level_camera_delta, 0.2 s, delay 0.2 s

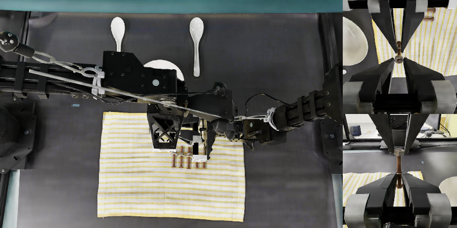R -16 703 164, -100 -3 1, 1 0 100, 4. L -22 653 165, -5 100 -1, -2 -1 -100, 12. Camera 797, -1 96 27, 100 1 0

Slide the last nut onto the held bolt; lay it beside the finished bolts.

R500500500500500500496 L499510501500499502488
